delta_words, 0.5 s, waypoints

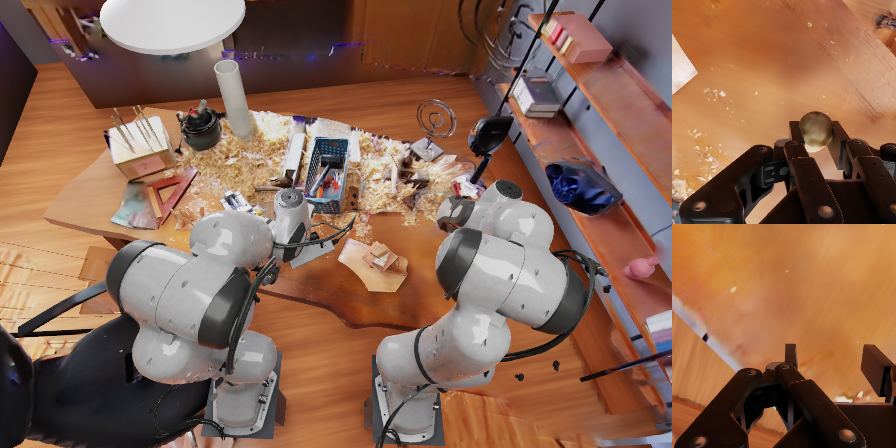R 441 1068 554, -3 100 2, -56 -3 83, 56. L -89 1078 535, 2 100 5, -89 4 -46, 27. Camera 1188, 2 86 52, 100 -3 0

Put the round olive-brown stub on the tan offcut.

R right 12 up 1 near 1 tipnear 1 ccw 1 tipright 1 open 1 L right 182 up 2 away 20 tipaway 1 ccw 21 tipright 4 close 27
